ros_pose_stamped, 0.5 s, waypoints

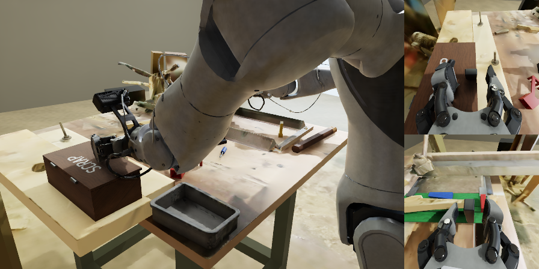R 648 -257 107, 96 5 -26, 5 -100 0, 49. L 457 468 144, 96 2 -28, 2 -100 -1, 56. Camera -155 789 427, 64 -67 -37, -73 -69 0
right_pose: {position: {x: 0.6479, y: -0.2571, z: 0.1067}, orientation: {x: -0.794, y: -0.019, z: -0.608, w: 0.016}}
right_gripper: {position: 0.0487}
left_pose: {position: {x: 0.4565, y: 0.4678, z: 0.1441}, orientation: {x: -0.799, y: -0.006, z: -0.601, w: 0.008}}
left_gripper: {position: 0.0559}

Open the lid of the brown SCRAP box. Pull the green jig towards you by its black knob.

right_pose: {position: {x: 0.6511, y: -0.2548, z: 0.1063}, orientation: {x: -0.793, y: -0.019, z: -0.608, w: 0.017}}
right_gripper: {position: 0.0000}
left_pose: {position: {x: 0.4562, y: 0.4687, z: 0.1440}, orientation: {x: -0.797, y: -0.007, z: -0.604, w: 0.006}}
left_gripper: {position: 0.0127}
